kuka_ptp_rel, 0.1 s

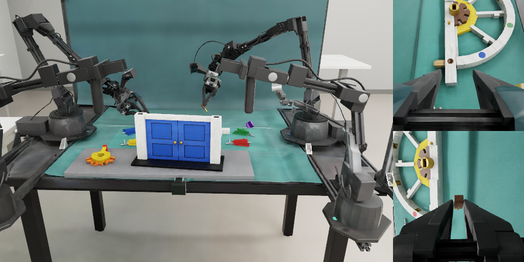R joints -33 14 13 39 66 -49, 123 -66 91, -47 33 -82, 88 5 -48, 10. L joints 6 -22 71 25 -16 -19, 11 163 80, -2 -82 -57, -100 2 0, 37. Camera -1175 -92 477, 93 4 -36, 5 -100 0

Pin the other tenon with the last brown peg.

R: PTP_REL {A1 2.21, A2 0.64, A3 -0.01, A4 3.89, A5 -3.89, A6 -5.51}
R: GRIP(0.0)
L: GRIP(37.8)
